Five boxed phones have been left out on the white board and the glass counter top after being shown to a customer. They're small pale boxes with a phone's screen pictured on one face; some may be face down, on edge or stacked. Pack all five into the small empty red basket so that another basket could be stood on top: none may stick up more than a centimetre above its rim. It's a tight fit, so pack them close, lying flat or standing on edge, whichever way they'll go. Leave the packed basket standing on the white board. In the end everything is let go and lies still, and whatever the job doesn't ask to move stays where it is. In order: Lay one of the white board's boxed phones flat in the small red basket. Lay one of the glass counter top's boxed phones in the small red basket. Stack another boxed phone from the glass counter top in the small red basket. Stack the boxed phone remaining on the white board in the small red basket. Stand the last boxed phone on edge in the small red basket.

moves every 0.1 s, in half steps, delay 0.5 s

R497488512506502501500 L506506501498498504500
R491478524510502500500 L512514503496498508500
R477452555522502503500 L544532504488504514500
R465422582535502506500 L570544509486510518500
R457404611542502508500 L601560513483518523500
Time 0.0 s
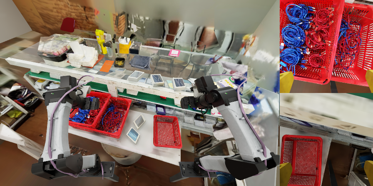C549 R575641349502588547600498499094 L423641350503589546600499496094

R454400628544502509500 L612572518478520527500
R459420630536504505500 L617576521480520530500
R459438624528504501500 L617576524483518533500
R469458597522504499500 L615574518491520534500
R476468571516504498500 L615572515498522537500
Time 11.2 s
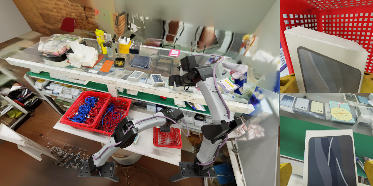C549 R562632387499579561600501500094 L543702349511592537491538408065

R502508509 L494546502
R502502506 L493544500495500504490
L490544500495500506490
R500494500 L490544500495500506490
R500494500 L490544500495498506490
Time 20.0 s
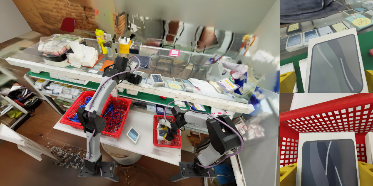C549 R539707330438575479507532594065 L490636406544562565583500444087

R512524460481500489490
R514524459480500487490
R514524459480500487490
R514524459480500487490
R514524459479500489490
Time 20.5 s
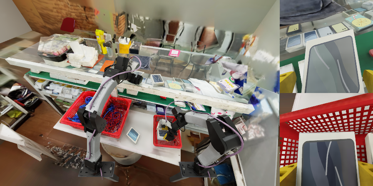C549 R539706330435573479506532595065 L490635406544562565583501444087

R514524459479500489490
R514524459479500489490
R514524459480500487490
R514524459480500487490
R515524461477500487490
R500500500500500500490 L500500500
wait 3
R504500492495500496490
R506500485491500494490
R508496481487500493490
R511492474483500491490
R513492470481500489490
R513494470480500487490 L500496500
R510502477485500487490 L500494500
R506508485490500490490 L500494500
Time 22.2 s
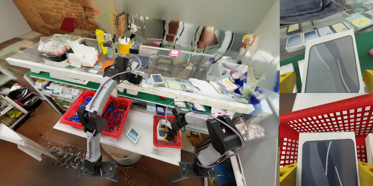C549 R538706330434573480505531595065 L490636406544562565583500444087

R504510492495500494490 L500496500
R504514495496500495490
R504512495
R502508499
hold
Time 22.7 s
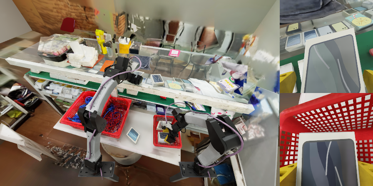C549 R540707326437573473506539592065 L490636406544563565583500444087

hold
hold
hold
R503502500502500496514 L500502500500500500461
R503502500502500496508 L500502500500500500461
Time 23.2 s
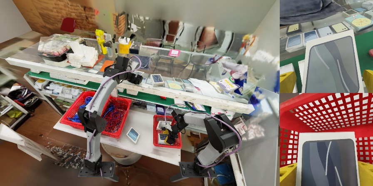C549 R540709324438573471507542591065 L490635406544562565583500444087

R503502500502500496505 L500500500500500500478
R504500502 L498502501500498500487
R504500502 L498502501500498500487
R504500502 L498502501500498500487
R504500502
R504492495498500497500 L496494495502500499490
R504484489495500496500 L496486488500502497490
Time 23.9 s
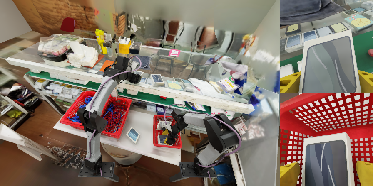C549 R540710324438573471507542591073 L491635406544562565582500443062

R505462486492500496500 L493470465497506492490
R506442488492502496500 L493454442493512488490
R512414496494510492500 L507438401483524475490
R517394499493516488500 L520422369473534465490
R544388502495538476500 L546414344465546454490
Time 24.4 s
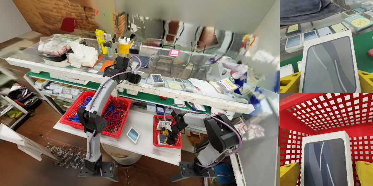C549 R540710324439574471508541591073 L491635406544562565582500443062

R568392501492558466500 L570408331461554446490
R603400499492584456500 L582418331465558448490
R622404502492600450500 L586426336471560452490
R634406508492612450500 L593458345485560464490
R641406510494620452500 L593490355496560475490
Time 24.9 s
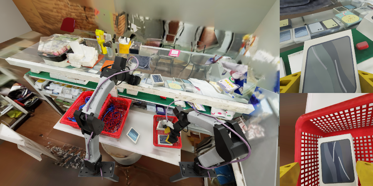C549 R542697324441576474513540591073 L492634397553565555578488438062

R641406513496622455500 L592526377511558489490
R641406513501622459500 L593560391517556499490
R625412512506610465500 L596560424539556498490
R614418511510600470500 L595542447557554492490
R584438508509574476500 L599534475574552488490
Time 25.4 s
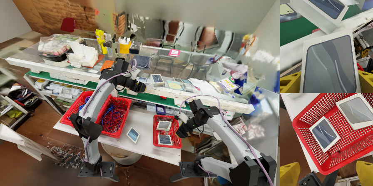C549 R560675326455589506565528570073 L504633373575562522555459427062

R564454509508554481500 L604536494585552486490
R540474507504534489500 L607548509587552486490
R526484508502522493500 L612562518587552486490
R517488509504512495500 L605568523579548488490
R514488512505508496500 L599562520570544486490
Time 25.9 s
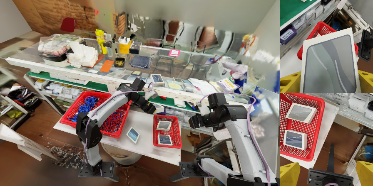C549 R583657328489595530599508513073 L520659352571571496532463413062

R511488514505506496500 L580524522558534483490
R511488514506506498500 L568490523547526479490
R510490513506504498500 L554456524537518476490
R507494510 L545440523527512477490
R502494509 L536440520520508477490
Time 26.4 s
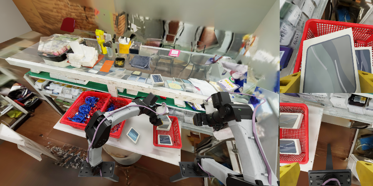C549 R587654327499595531600503497073 L535684347566575500502498400062

R500496507 L531444517515508481490
R499496506 L531446514515508481490
L530446513513508480490
L527448512511506481490
L524454509508504484490
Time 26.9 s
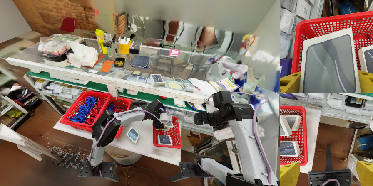C549 R589653328500595532600502494073 L541693347565576504490514401062

L519458505506504488490
L515464503504504489490
L507476500502502493490
L500488497
L498494497
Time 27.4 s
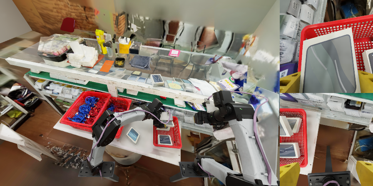C549 R589653329501594534600502494073 L543691349568573506489519402062

L496494498
L496494498
L496494498
L496496498
L496496498
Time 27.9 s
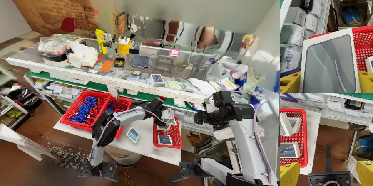C549 R589653329501594534600502494073 L545687350572569507489521403062

L496498498
L496502498
L496506498
L496508498
L496508498
L498512501501498502490
L498516504504498502490
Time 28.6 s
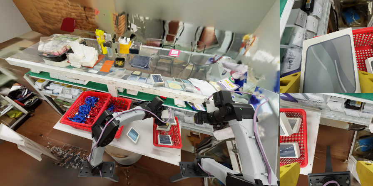C549 R589653329501594534600502494073 L545686350572569507489522403062

L498538507505496504490
L497556510506496505490
L498574514506496505490
L499586516506496505490
L501590517504496505490
L502594516502496506490
L501584514500496507490
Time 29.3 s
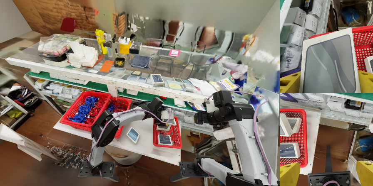C549 R589653329501594534600502494073 L545687349572569507489522403062

L500570513502498506490
L501552512502498506490
L501546512
L500546510502498506490
L500546510502498506490
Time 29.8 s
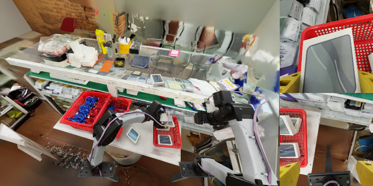C549 R589653329501594534600502494073 L544696350571570508490523403062

L500546510502498506490
L500546510502498506490
L498544507500498507490
L496530505
L497510502
hold
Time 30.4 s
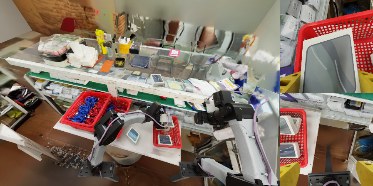C549 R589653329501594534600502494073 L544697350571569509490523403062

hold
hold
hold
L499502498500500500514
L499502498500500500508
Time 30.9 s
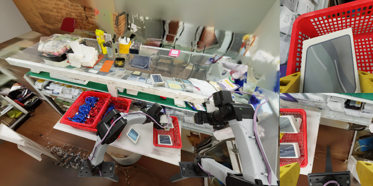C549 R589653329501594534600502494073 L544703351569571510490524403062

L498502497498500501506
L490512490494500505500
L488514491493500508500
L488514491495500506500
L488514491495500506500
L486508491493498508500
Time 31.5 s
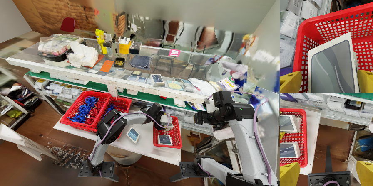C549 R589653329501594534600502494073 L546701352571569512490526404071

L486504491492498509500
L488476497492490503500
L492448506494482499500
L479428506491460494500
L466418506488438491500
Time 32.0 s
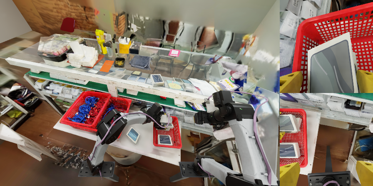C549 R589653329501594534600502494073 L545702352571570511490525404070

L437442487480410490522
L418474472471392489522
L402502464467376490512
L394508470467366490500
L391502480473358491500
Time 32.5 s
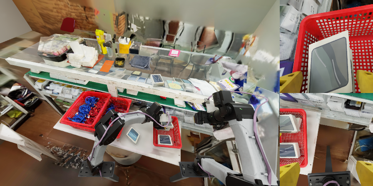C549 R589653329501594534600502494073 L542698351569571514499520402070

L385498482474356492500
L379502480474354495500
L369510477474354499500
L369518474474352502500
L379512474477352503500
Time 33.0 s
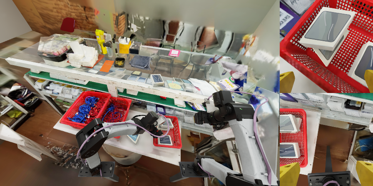C549 R589653329501594534600502494073 L526695340552576538556503417091

L393516476480354503500
L395534472477356510500
L398540472478370514500
L405534475482386516500
L421522480487414515500
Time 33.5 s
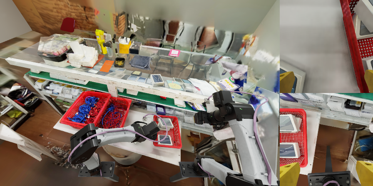C549 R589653329501594534600502494073 L509696333516585550598491484091

L437514487491436514500
L458506492494460512500
L469504496497476512500
L476502498499486511500
L477500500500492513500
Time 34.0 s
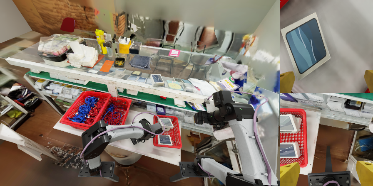C549 R589653329501594534600502494073 L497701329482592535582494557091

L478500501498494514500
L478500501498496514500
L481502502500496513500
L484500502500498510500
L490498503502500506500
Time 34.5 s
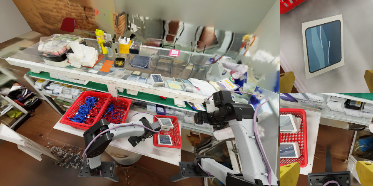C549 R589653329501594534600502494073 L493702327476593528569496572091

L495496504
L498498504
hold
hold
hold
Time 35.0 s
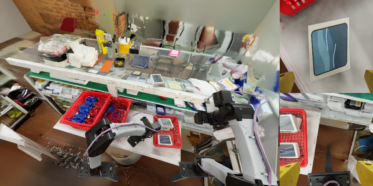C549 R589653329501594534600502494073 L491703327471592525567501574091

hold
L504508505500500497500
L507516510501502494500
L504532515
L497550515
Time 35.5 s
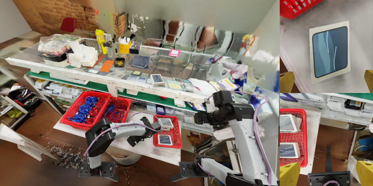C549 R589653329501594534600502494073 L491702328469591527568501574091

L487562513500502500500
L483566511500502503500
L489552509
L495538506
L501524504
L502516503
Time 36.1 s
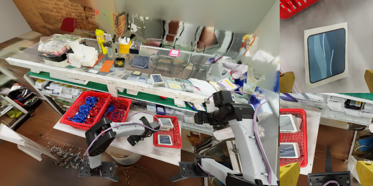C549 R589653329501594534600502494073 L490706329471592527567499575091

L498514501
L497512500
L494512499
L494512499
L496510498
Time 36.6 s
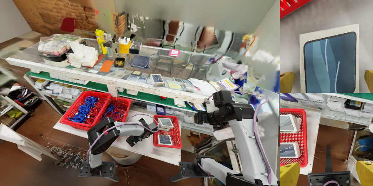C549 R589653329501594534600502494073 L488712331470591527566499575091

L499508498
hold
hold
hold
hold
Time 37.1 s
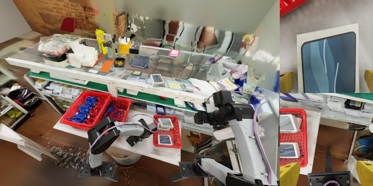C549 R589653329501594534600502494073 L488713331470591528567499574091

L499500498498500501461
L499500498498500501461
L499500498498500501479
L499500498498500501487
L499500498498500501487
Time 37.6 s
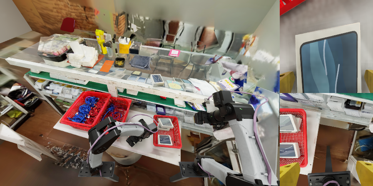C549 R589653329501594534600502494073 L488714331470591528567500574091

L500500500498500501487
R496492511503500500521 L495490494498498504490
R491484524507500502521 L490480490495498506490
R477462553514498505512 L493452485495500506490
R463444576522494506500 L498426481495502506490
R448422603532492508500 L516398485496514505490
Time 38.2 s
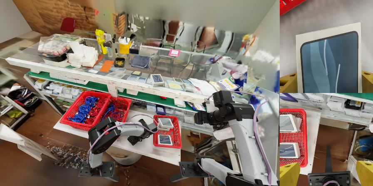C549 R589653329501594534600502494073 L488714331470591527567500574066

R440412619536494510500 L534378492501526502490
R430410626539494511500 L555376493501552502490
R422414628541494511500 L565380496498572504490
R410424622540494510500 L574394498496596508490
R404426621542496508500 L581404504494610509490
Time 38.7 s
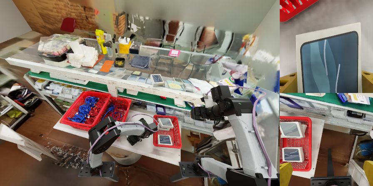C549 R585647336498592538600503497093 L487711329466591524567506574066

R394432619545498506500 L588414503493622508490
R389438615546502505500 L596422500491628504490
R378454604544502502500 L604430494484630499490
R370464597544502499500 L613436489480632493490
R375474583542504498500 L625442485478634484490
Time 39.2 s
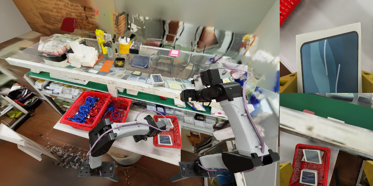C549 R570632359489582556599508507093 L500696328475592530589509544066

R385480573537504499500 L631444483476634475490
R418478558531506501500 L627452481477634467490
R445474547527508502500 L619456484478632459490
R474472532521508504500 L598472483481628452490
R487470523516506505500 L588480483483626445490
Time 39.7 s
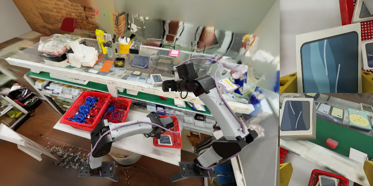C549 R544627376485569571599504517093 L516687327495596529595514470066

R492476516512506506500 L582482485485614444490
R493480513511504504500 L576486487487600444490
R491486512508504504500 L569484488489576450490
R490490510508502504500 L566470490493556455490
R490490510506502505500 L561450494496536458490
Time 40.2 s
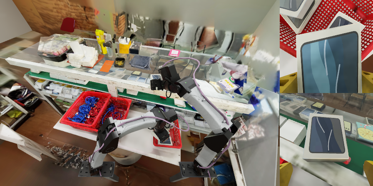C549 R531628383487561578598499517093 L530687324516599502548494413066

R493494508 L558440496498522461490
R496498505 L553436500499514463490
L547438499499508466490
L546440500498506468490
L546440500498504468490
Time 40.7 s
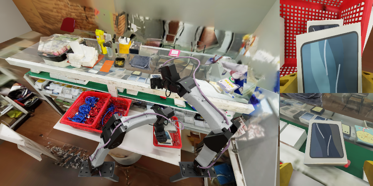C549 R530625385487558580599500516093 L534695323524595481502480402066

L543442500498504471490
L534452499499502476490
L520464497499502483490
L509474496500500490490
L500478497
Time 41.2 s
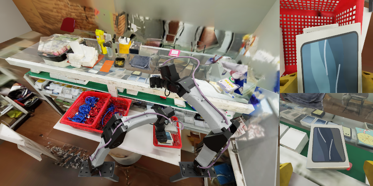C549 R530625386487556582599501515093 L536694322527594478495479402066

L499486498
L497494500
L497504500
L497510500
L497508500
